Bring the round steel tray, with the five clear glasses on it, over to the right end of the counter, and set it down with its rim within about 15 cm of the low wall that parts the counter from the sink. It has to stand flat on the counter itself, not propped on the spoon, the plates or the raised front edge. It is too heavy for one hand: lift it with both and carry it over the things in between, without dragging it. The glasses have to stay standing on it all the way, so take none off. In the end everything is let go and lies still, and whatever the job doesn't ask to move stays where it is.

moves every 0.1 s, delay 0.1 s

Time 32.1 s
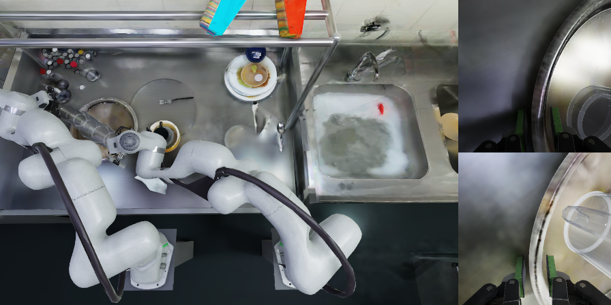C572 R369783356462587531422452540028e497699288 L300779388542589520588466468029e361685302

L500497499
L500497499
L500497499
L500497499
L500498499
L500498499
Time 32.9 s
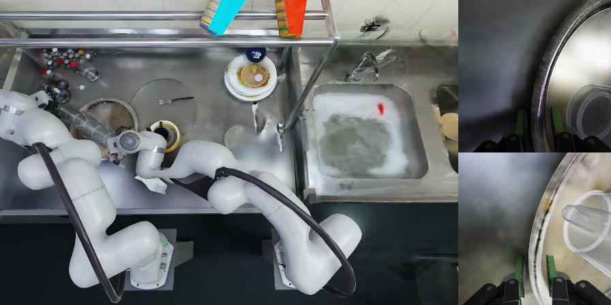C572 R369782357462587531422452540028e497699288 L300778387542589520588466467029e362685302

hold
hold
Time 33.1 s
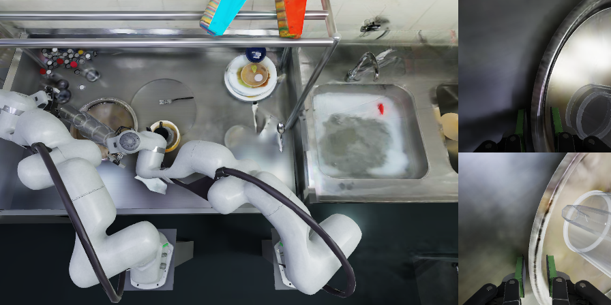C572 R369782357462587531422452540028e497699288 L300778387542589520588466467029e362685302

hold
R500499499500500500472 L501500500500500500471
R500499499500500500472 L501500500500500500471
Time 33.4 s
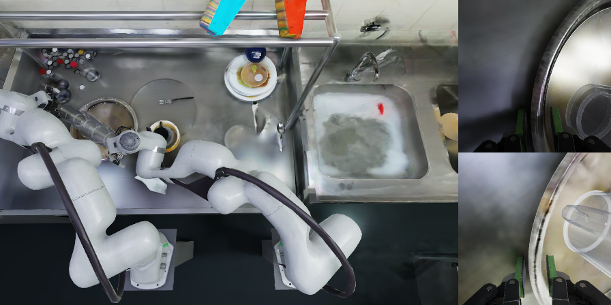C572 R369782357462587531422452540027e497699288 L300778387542589520588466467029e362685302

R500499499500500500473 L501500500500500500471
R500499499500500500484 L503500499500500499484
